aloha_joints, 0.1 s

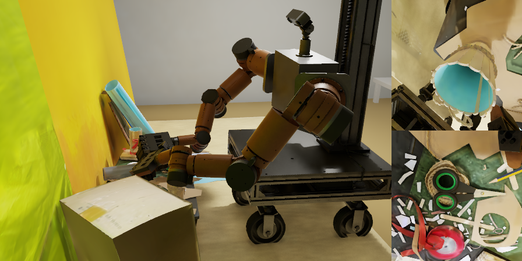R joints 144 -88 -17 38 -34 -65 -59, 600 -140 41, 15 -6 -99, -91 38 -16, 30, tips -94 -79 144, -90 -106 147, -66 -124 146, -38 -90 42, -19 -109 35. L joints -124 -87 -88 53 -56 -34 -149, 522 34 81, -63 -17 -76, 78 -13 -62, 151, tips -94 47 166, -181 205 114, -158 229 109, -37 90 43, -19 109 34. Camera 561 1713 911, -10 -93 -34, -99 10 0
[-2.156, -1.520, -1.529, 0.923, -0.969, -0.600, -2.597, 1.00, -0.094, 0.047, 0.166, -0.181, 0.205, 0.114, -0.158, 0.229, 0.109, -0.037, 0.090, 0.043, -0.019, 0.109, 0.034, 2.521, -1.535, -0.297, 0.655, -0.595, -1.139, -1.023, 0.20, -0.094, -0.079, 0.144, -0.090, -0.106, 0.147, -0.066, -0.124, 0.146, -0.038, -0.090, 0.042, -0.019, -0.109, 0.035]

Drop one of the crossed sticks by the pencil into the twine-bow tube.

[-2.156, -1.520, -1.529, 0.923, -0.969, -0.600, -2.597, 0.99, -0.095, 0.048, 0.166, -0.182, 0.205, 0.114, -0.158, 0.228, 0.108, -0.037, 0.091, 0.043, -0.019, 0.110, 0.034, 2.522, -1.550, -0.288, 0.644, -0.576, -1.142, -1.022, 0.19, -0.094, -0.079, 0.144, -0.089, -0.105, 0.147, -0.066, -0.124, 0.146, -0.038, -0.091, 0.042, -0.019, -0.109, 0.035]
